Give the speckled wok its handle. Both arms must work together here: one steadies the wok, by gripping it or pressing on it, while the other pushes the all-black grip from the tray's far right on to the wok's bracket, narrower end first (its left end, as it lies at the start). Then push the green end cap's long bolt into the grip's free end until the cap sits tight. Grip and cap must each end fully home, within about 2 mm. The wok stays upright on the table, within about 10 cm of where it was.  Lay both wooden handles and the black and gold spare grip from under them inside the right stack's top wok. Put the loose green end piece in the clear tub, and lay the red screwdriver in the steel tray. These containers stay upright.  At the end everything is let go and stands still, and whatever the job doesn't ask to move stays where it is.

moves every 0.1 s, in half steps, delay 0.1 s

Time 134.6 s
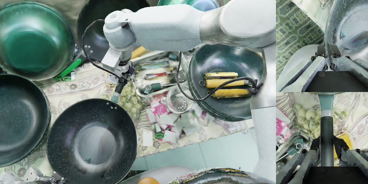C569 R477714338496599486408502538027e554599318 L430719247514596524553472580007e385617157

R496502489
R496500489
R496500489
R496502489
R496502489
R496500489
R496502489
R496502489498498500516
R496500489498498500516
R496502489498498500515
R505500507502500500506
R506500510
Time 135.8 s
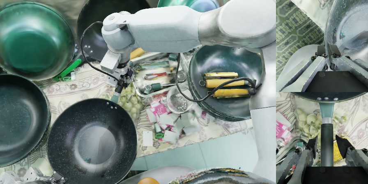C569 R476715335496599484407502537041e553599318 L430719247514596524553472580007e385617157

R503500507
hold
hold
R501478506
R505458507
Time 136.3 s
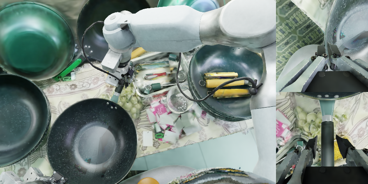C569 R476714336496599485407502537042e555598318 L430719247514596524553472580007e385617157

R516434518506524501500
R528422523512546501500
R550426534518562502500
R561436536520568502500e590462483
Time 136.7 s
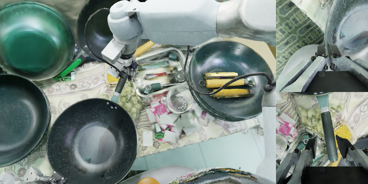C569 R481702341493599493419498558042e563591316 L430719247514596524553472580007e385617157

R588466547520572501500e594480482
R596488555520572502500
R613514562518568502500
R618528568516566502500
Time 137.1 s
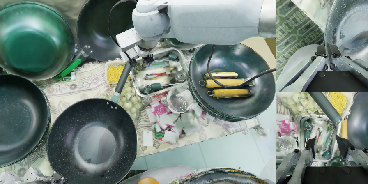C569 R495695351492599511454487588042e579587313 L430719247514596524553472580007e385617157

R623540573517560498500
R624546577517554496500
R608570559511540496500e490506506
R593586552507526497500e490530516
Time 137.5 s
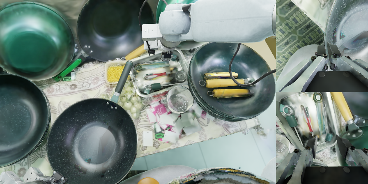C569 R519705367499597525500475597042e580579309 L430719247514596524553472580007e385617157

R562574533502516498500
R541550519502512498500
R514520511502506500500e483502504
R504508501e482492500
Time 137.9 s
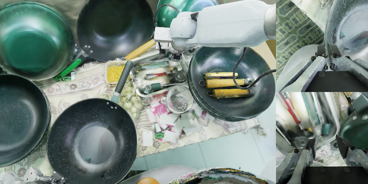C569 R531717373503596528510472595042e579583312 L430719247514596524553472580007e385617157

R501498504
hold
hold
hold
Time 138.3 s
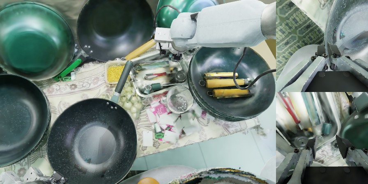C569 R531718373503596528511472595042e577583312 L430719247514596524553472580007e385617157

hold
R499508506500508500500
R500518510500516502500
R501536515502522502500
R502546519502526502500e449522515
R503546513500516502500e438512513
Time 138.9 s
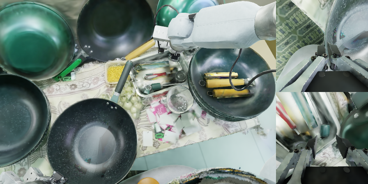C569 R530723375504596528524472593042e575587314 L430719247514596524553472580007e385617157

R506536518
R511536513
R506536510e461516508
R505526507e456504502
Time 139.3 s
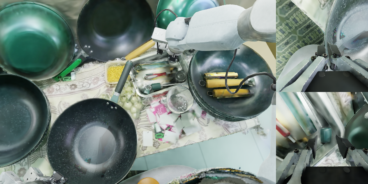C569 R531730378505596528528472592042e567590316 L430719247514596524553472580007e385617157

R505516505
R506508501498500498460
R502504500498500498460
R500502498500500500468
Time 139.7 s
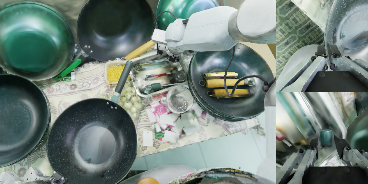C569 R531733379506596528528472592030e562590316 L430719247514596524553472580007e385617157

R503502497500500500473
R503502497500500500473
R502502498498500500473
hold
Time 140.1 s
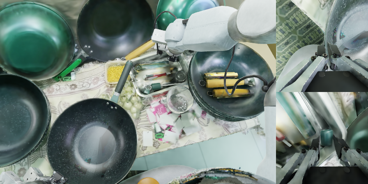C569 R531733379505596528527472592028e562590316 L430719247514596524553472580007e385617157

hold
hold
hold
R499486494
R498470489
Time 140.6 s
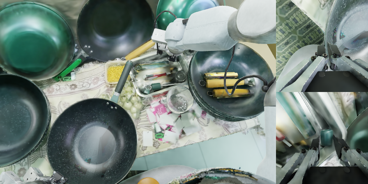C569 R531733379506596527527472592028e562589316 L430719247514596524553472580007e385617157

R496438474498494500490
R497414460496488499490e496414464
R500410426487470495490e493398451
R506416399480452489490
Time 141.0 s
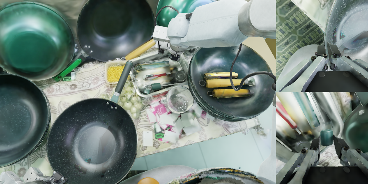C569 R531722374505596526524474593028e563580312 L430719247514596524553472580007e385617157

R507444370476450488490
R504468357476450488490
R502490347477454491490
R500498348479458491490e516470475
